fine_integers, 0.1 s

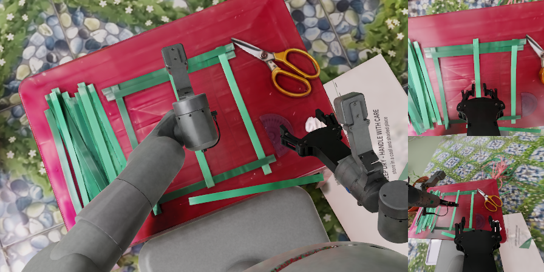R 281 -188 182, 77 16 -62, 7 -98 -16, 70. L 402 -3 34, 26 -1 -97, -6 -100 0, 25. Camera 164 55 1179, 16 -6 -98, -36 -93 0
28146,-18843,18169,-26814,127,-12642,7040,40169,-271,3440,31069,-884,4074,2533

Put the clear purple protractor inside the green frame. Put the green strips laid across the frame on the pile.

29952,-15964,15343,-26788,948,-11196,7040,40167,-275,3446,31064,-864,4066,2618
